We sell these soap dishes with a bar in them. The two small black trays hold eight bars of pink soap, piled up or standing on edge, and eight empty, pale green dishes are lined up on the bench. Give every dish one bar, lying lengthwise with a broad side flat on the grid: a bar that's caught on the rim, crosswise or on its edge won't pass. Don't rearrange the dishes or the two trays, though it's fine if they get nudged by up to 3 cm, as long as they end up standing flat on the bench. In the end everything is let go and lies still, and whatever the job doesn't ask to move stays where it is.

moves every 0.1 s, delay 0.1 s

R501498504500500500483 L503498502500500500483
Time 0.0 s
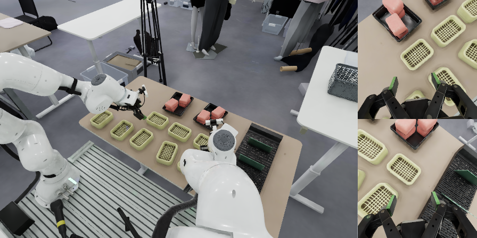C547 R543698386510585551599485507082e518587257 L448700446540587528541510409082e344587368

R502496508500500500483 L507496505500500500483
R505492523499502500485 L518492513499498501486
R507490534498504500495 L527490520499497501495
R510492550495512502500 L541491530497489504500
R513495558493519503500 L547494535495482506500
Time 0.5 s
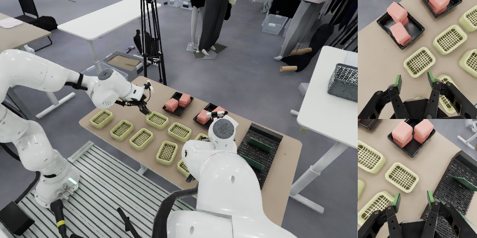C547 R545695397512586549599486501065e519588266 L456696452539588528546508411066e351588373

R515498566491523504500 L554496540494479507500
R515499567491525505500 L555498541493477506500
R513502567492525506500 L553503541492476506500
R513503567493525506500 L555503540492477505500
R513507563494524507500 L554505539492477504500
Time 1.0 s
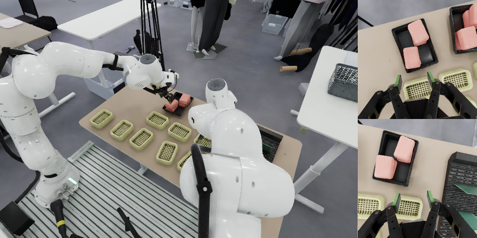C547 R551696430519594529591494460065e529598297 L482696472518595527577504437065e375597393

R509504539496514504500 L531503523495487502500
R507502535497512504500 L528503520495489502500
R504499522498510503500 L517500513496490501500
R506507534497510504500 L528507521496490502500
R507514537498512505500 L533513521496489500500
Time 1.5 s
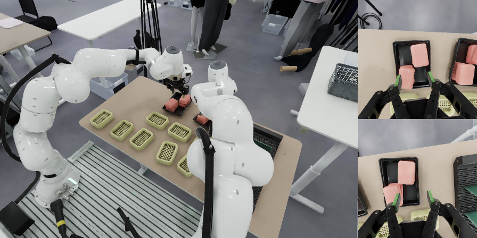C547 R556699450518597518577498436065e533616319 L498698485508597521591501458065e393615406

R506508528499508503500 L523508516497493500500
R503506515499503501500 L512507508498497500500
R500506506 L505506504
R501506505 L504506503
R501504504 L503505502
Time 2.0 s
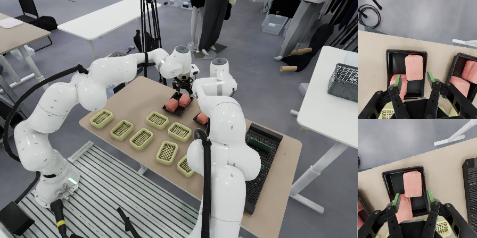C547 R558704460516598514571499429065e534632330 L507704491507598518594500467065e402630412

R500497500
R500496499 L499497500
hold
hold
hold
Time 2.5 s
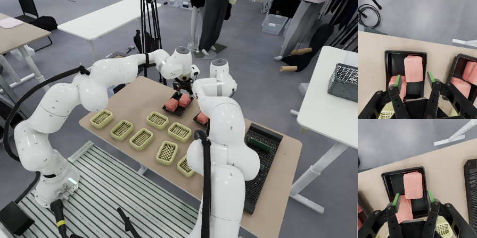C547 R558705460516598514571499429065e534633331 L507704491507598518594500467065e403632412

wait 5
R501505502501501499500 L500506501500501500500
R502510503 L500511502500502500500
R503517504 L501516503
R505519504501501499500 L502517504
R504515504 L502514504
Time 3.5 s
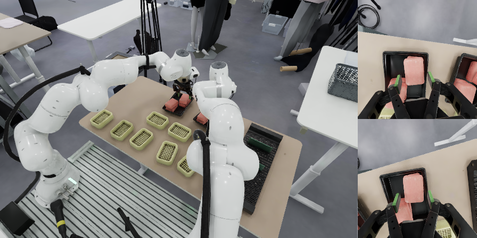C547 R559709461516597515570499429065e534634332 L507709491507598518594500465065e403632412

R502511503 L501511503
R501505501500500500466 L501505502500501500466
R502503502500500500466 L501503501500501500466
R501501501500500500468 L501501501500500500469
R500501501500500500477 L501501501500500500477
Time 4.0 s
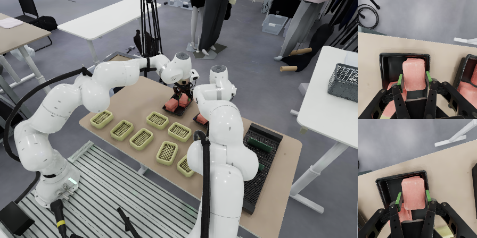C547 R560713462517597516570499428055e534636332 L507712492507598518593500464055e404634413

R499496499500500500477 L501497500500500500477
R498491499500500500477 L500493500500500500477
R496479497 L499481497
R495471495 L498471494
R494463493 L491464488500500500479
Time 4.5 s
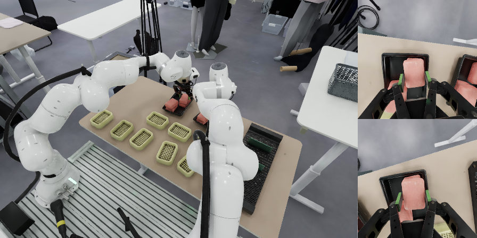C547 R559708462517597516570499428055e534634332 L507707492507598518593500464049e403632412

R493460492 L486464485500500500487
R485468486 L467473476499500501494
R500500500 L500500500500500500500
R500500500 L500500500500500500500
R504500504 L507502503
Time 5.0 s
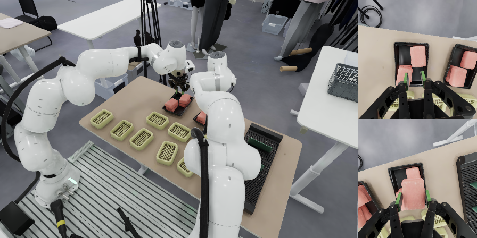C547 R556695459517597515570499428055e532626327 L501695486507598518593500464032e396618407

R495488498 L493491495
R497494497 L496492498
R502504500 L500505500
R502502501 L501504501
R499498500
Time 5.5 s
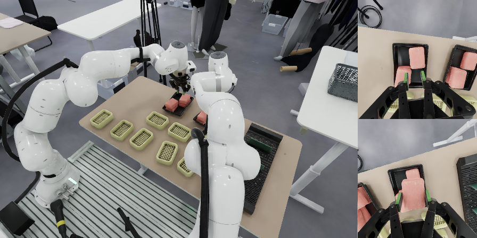C547 R556694459517597516570499428055e532628328 L501694486506598518593501464032e397620408

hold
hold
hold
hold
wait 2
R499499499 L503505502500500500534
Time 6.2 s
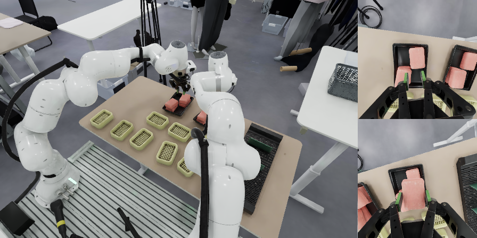C547 R555694459517597516570499428055e532627328 L501694486506598518593501464032e397620408

R497498497 L506510505500500500534
R492497492 L511517509500500499532
R488496489 L514519512500499499523
R481496482500499500490 L512518510500499499514
R476497477 L509516508500500500505
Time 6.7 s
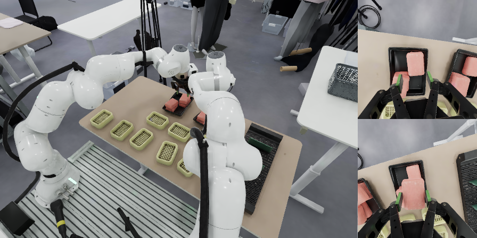C547 R551692456517597516570500429055e530621324 L505702490507598518594500465063e401627411

R469499470500496500490 L505518505
R466500468500494499490 L504522506
R465503466501493499490 L504520505
R466504467501493500490 L504514504
R467505467501493500490 L502506502501500500466
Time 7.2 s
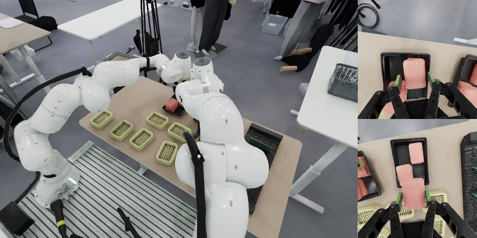C547 R534692440516597517577499436055e525606310 L507712492506598518594500465066e404634413

R467505467500493500490 L501503502501500500466
R466507467500492500490 L501501501500500500469
R466508467501492500490 L501501501500500500477
R467508468501493500490 L501497501500500500477
R466508467500493500490 L501492500500500500477
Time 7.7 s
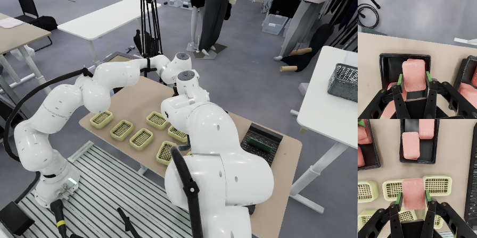C547 R516695423514597520585499448055e520596296 L507713493506598518594500465055e404635413

R466508468500493501490 L500480500
R466509469501493501490 L500471499
R467510468501493500490 L488466491
R466511468500493500490 L477468484
R469512470500493500490 L459478473499502500490
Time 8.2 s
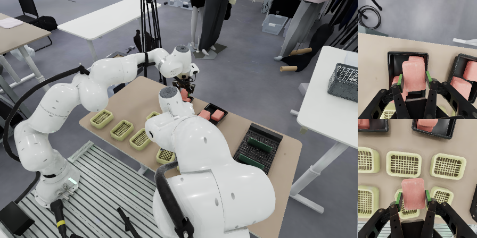C547 R497700406511597522592499460055e516591284 L504701491506598518594501465055e401629411

R471513472501494501490 L449487468498502500490
R477514478501496501490 L445498464497503500490
R482513482 L446499465497503500490
R491511491 L448501466497503500490
R496509496 L447503466496503500490
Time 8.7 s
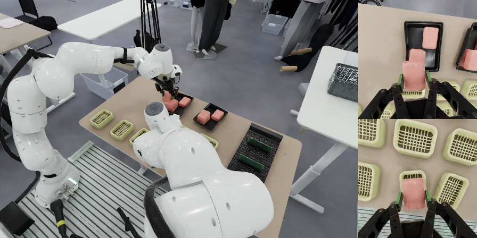C547 R484706394508597523595500468055e513590279 L478696474505599514592501461055e381602398

R500505500 L447504466496503500490
L447504466497503501490
L449506466497503501490
L449506466497503500490
L448507468497503500490
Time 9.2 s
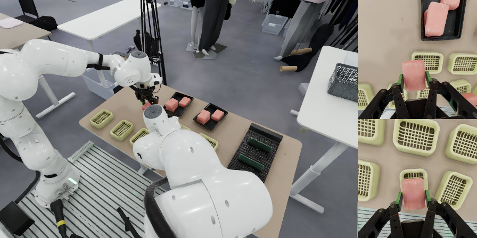C547 R483708394508597524595500468055e513590279 L451699456502600507590501455055e361590382

L447507467497503500490
L449508466497503500490
L450509467497503500490
L455512472
L461513475498501500490
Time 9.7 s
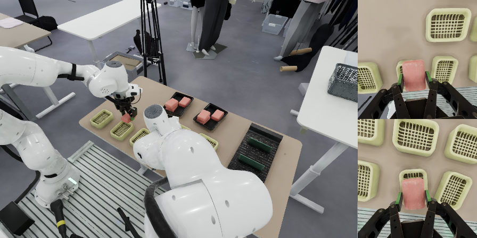C547 R483708394508597524595500468055e513590279 L423703438500600502587501451055e343587366

L477513485
L489511492
L499505499
hold
L502498501
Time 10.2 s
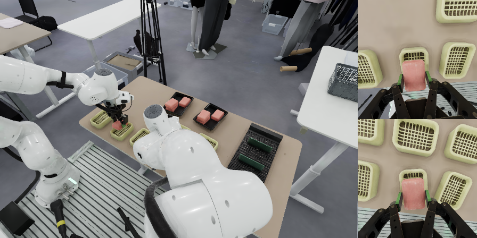C547 R483708394508597524595500468055e513590279 L414709432499600501587501450055e337588360

hold
hold
hold
hold
hold
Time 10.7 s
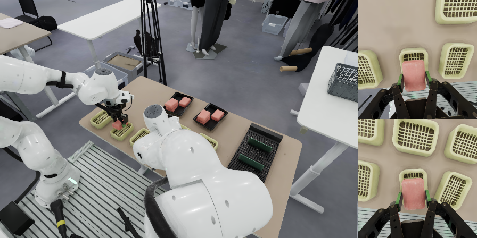C547 R483708394508597524595500467055e513590279 L414709432500600500587500450055e336588359

hold
R500506500 L500500500503500497490
R500512500 L500500499507500495490
R500517501 L499507497512501493490
R501516501 L498513496515501492490
R501511500 L499518498513500493490
R500506500 L497518500510500495490
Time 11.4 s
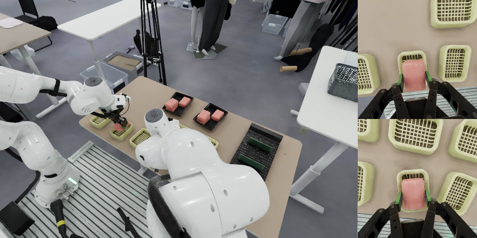C547 R484715394509597523595499467055e514591283 L415711431511598517586499449055e331589353

R500502500501500500514 L500511502505500498490
R500500500501500500511 L500507501
R500497499500500500511 L500503502500500500514
R500495497 L500501502501500500511
R501487498 L499497500501500500511
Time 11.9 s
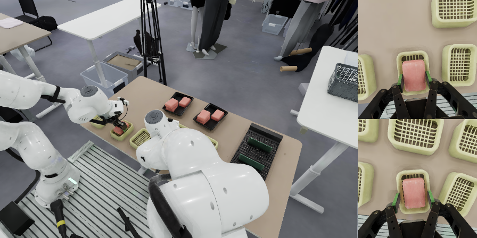C547 R484715394509597524595499467066e514591283 L415715431514596523586500449059e332589352

R501482498 L498494499
R511480509 L502485500
R520483520 L507480501
R530487532497502501500 L524479513498501501500
R531490537496504502500 L536483523497501502500
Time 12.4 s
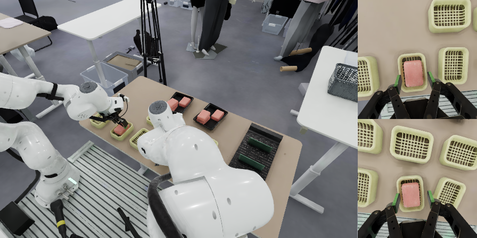C547 R490706400509597524594499466066e515591282 L417708432515596524586500449066e331590351

R531491539495504502500 L548489532496502503500
R532492539495504502500 L550492534495503504500
R531494538495504502500 L549491535495503504500
R531494540496504503500 L548492535495502504500
R531495539496504503500 L549494535494502504500
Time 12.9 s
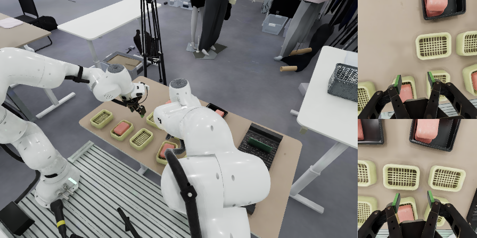C547 R508702420508598515591499459066e520598298 L441702449511598516583500445066e351588371

R532495540495504503500 L550496534494503505500
R531496540495504503500 L550496535494503505500
R530496540496504503500 L550496535495503504500
R531498539496504503500 L550497535495503504500
R530499539496503503500 L550499535495503505500
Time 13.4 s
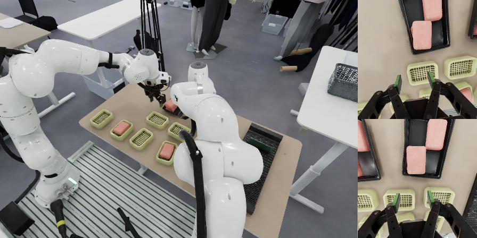C547 R525700441505600508587499451066e525612317 L467700467505600506580499441066e373597393

R525503535497502502500 L545503531496502504500
R521506529498502502500 L540506528497501503500
R511507516 L523508517
R505506508 L512510510
R500503502 L503506503
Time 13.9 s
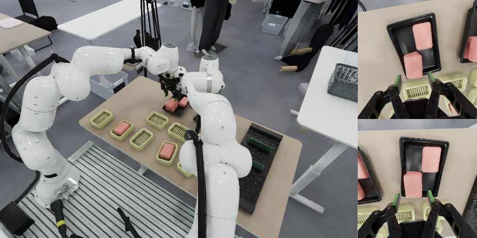C547 R537703454503600503585499447066e528633332 L486702480500600500579499438066e390614409

L501502502
hold
L499502501
L499502501
hold
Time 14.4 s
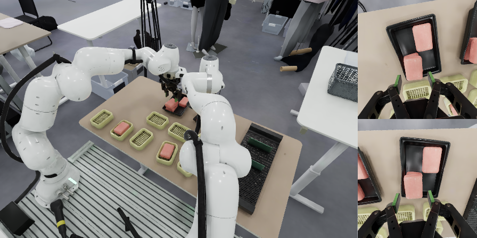C547 R536704455503600503585499448066e528634332 L486703480500600500579500438066e391615409

hold
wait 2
R500505500 L500506500
R500511500500502500500 L500511500
R500518500 L500517500
R500520500 L500519500
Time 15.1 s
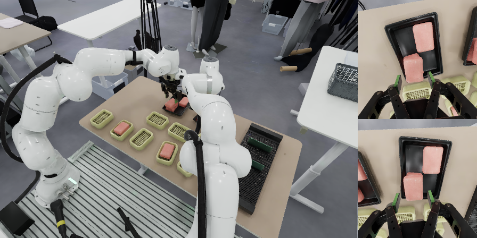C547 R536707455503600503584499446066e528634332 L486707480500600500579500438066e391616410

R500515500 L500515500
R500511500 L500511500
R500505500500500500465 L500505501500500500466
R500504500500500500465 L500503500500500500466
R500501500500500500468 L500501500500500500468
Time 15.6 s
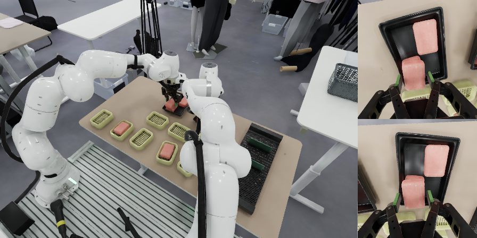C547 R536713455503600503584499446059e529635333 L486713481500600500579500438059e392617410

R500500500500500500477 L500500500500500500477
R500496500500500500477 L500496500500500500477
R500492500500500500477 L500492500500500500477
R498483493 L497483496
R496476487 L493476491
R490478468499501500490 L483477473
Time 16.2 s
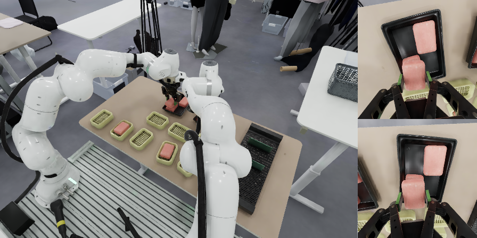C547 R536709454503600504584500446054e528632331 L486709480500600501579500438055e391615409

R492490473 L486489477
R489495463500502500490 L481494470
R486496453500503500490 L475496462500499499490
R481494435500504500490 L465494446
R480495433500505500490 L463494443500498499490
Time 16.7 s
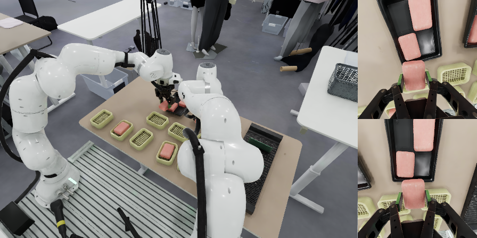C547 R530703435503600502582499443054e527612316 L476703464500600500579500439055e381603399

R481501437500504501490 L466500448
R482504438500504501490 L467503449
R481502437500505501490 L467502447501499500490
R481502436500504500490 L466502447501498500490
R481504438500504500490 L466505448
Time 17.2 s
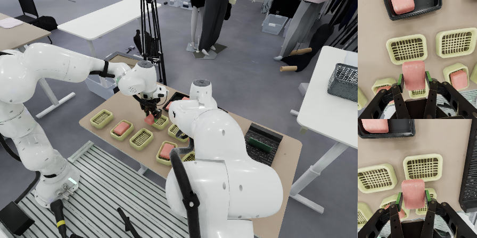C547 R521703401502600500577499437054e521593289 L458703435499600501581501441055e363590380

R483509445500504500490 L470509454
R485512451 L474511460500499499490
R491513470 L485512476
R495512484 L492512488
R499506497 L499506498
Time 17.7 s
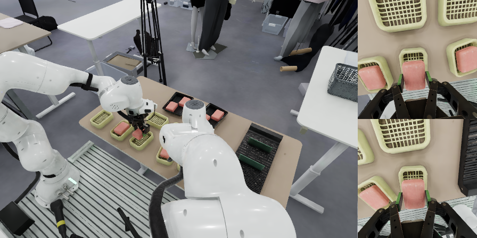C547 R514708378501600500575499434054e517588270 L445708416500600501581501442055e351587368

R499502499 L500502499
hold
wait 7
R501506500503501498490 L501505500502500498490
R501512501506501495490 L501511500504501496490
R500517501505500495490 L500517500504501497490
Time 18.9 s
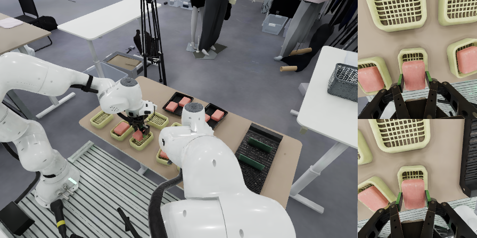C547 R514710378503600503574499433054e517588270 L446710416502600502581500442055e351587368

R500517501503500497490 L498517500503501498490
R502511503 L501511502
R502508502 L501508501
R500502501500500500514 L500503501501500501514
R500500502500500500511 L501501501501500500511
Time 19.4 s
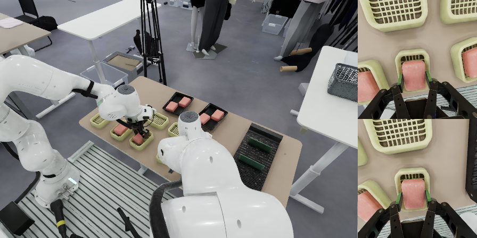C547 R514716378507600507574499433054e517588272 L446716415504600505581500441055e352587369

R500496501500500500511 L500496501500500500511
R500492500 L499492500
R503484506 L504484506
R506479513 L510479513
R517482532500499500500 L523482530
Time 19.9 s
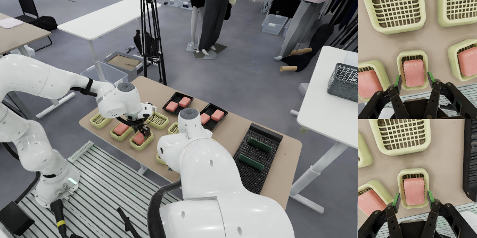C547 R514711380507599507574500433066e517588272 L447711417505600506581500441066e352587369

R525488547 L533488542500499501500
R531496558500498499500 L540495551501498500500
R530497558500497498500 L541496551502498500500
R529496556501498498500 L539496550502498500500
R530497556501498499500 L540498551501498500500
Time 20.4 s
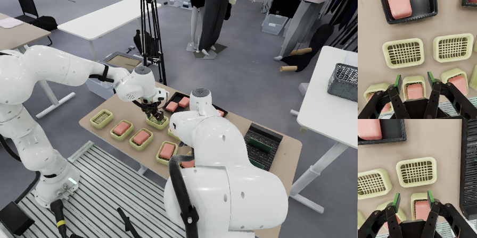C547 R528705405508599509576500435066e522593289 L465705440506600507582499443066e366591382

R532500558500498499500 L541501552501498500500
R531502558500498498500 L541501552502498500500
R530501558501497498500 L541500551
R530501557501497499500 L540501551501498501500
R531504557501498499500 L541504551501497501500
